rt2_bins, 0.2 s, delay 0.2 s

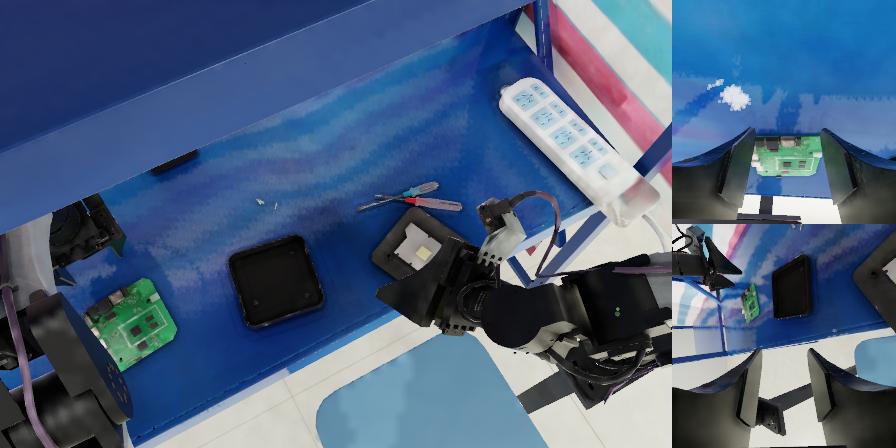R 183 -32 136, 83 37 -42, -13 -60 -79, 47. L 444 296 42, 19 2 -98, 11 -99 1, 67. Camera 14 144 841, 37 -20 -91, -47 -88 0

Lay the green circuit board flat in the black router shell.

0 128 128 128 128 128 128 118 128 128 128 128 128 128 63
